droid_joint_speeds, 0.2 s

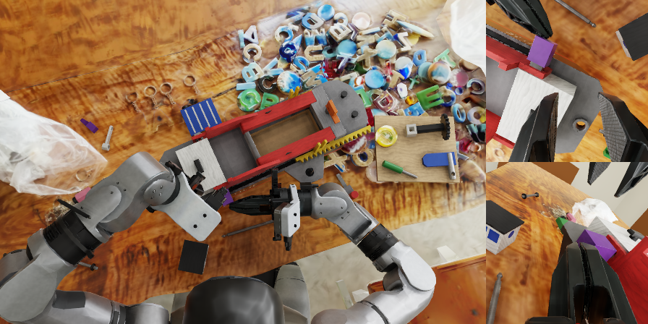R joints -41 -56 47 -9 39 -30 43, 210 14 88, -8 100 -1, 86 7 50, 0. L joints -157 74 -125 -19 -53 5 -75, 209 83 139, -2 -27 -96, -77 62 -16, 29. Camera 117 -2 846, 23 1 -97, 4 -100 0

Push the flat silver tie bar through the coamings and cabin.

[-0.04, 0.05, 0.01, 0.05, 0.00, 0.02, 0.01, 1.00, 0.00, 0.00, 0.00, 0.00, 0.00, 0.00, 0.00, 0.65]
